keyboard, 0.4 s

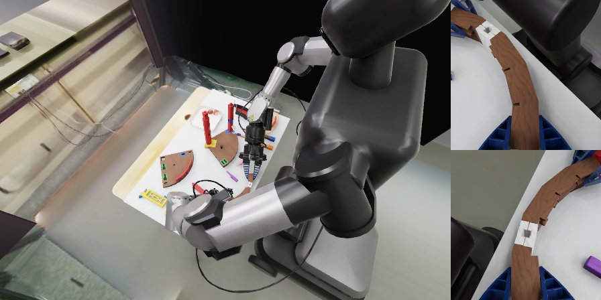R 115 890 387, -8 64 -77, -99 1 11, 23. L 25 888 269, 72 64 28, 37 -1 -93, 22. Camera 910, 0 86 51, 100 0 0

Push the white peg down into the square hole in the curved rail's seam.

R> d1 r9 w9 z10 L> d1 w2 x22
